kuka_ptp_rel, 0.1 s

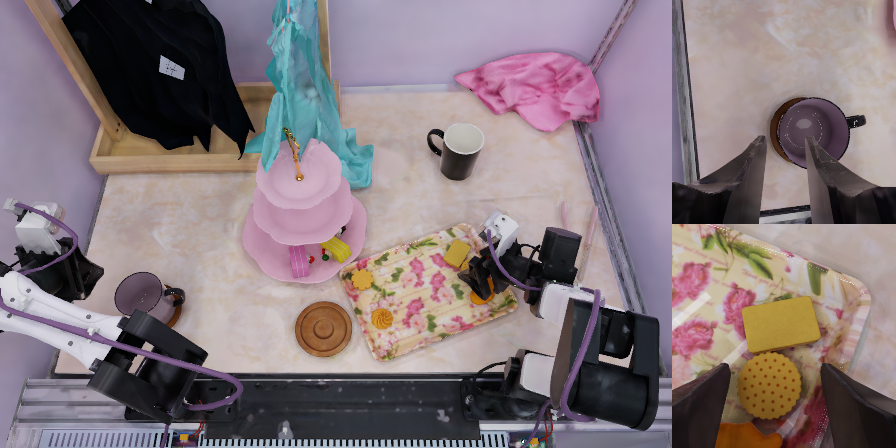R joints -15 72 14 11 -50 -39, 260 -255 29, 63 63 -46, 70 -71 -1, 68. L joints 68 62 61 -73 52 64, 175 432 206, 79 -13 -60, -11 -99 8, 29. Camera -180 -23 954, 50 4 -86, 1 -100 -5

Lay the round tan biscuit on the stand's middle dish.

R: PTP_REL {A1 -0.04, A2 0.28, A3 -0.12, A4 0.55, A5 -0.15, A6 0.07}
R: GRIP(67.1)
L: GRIP(29.8)
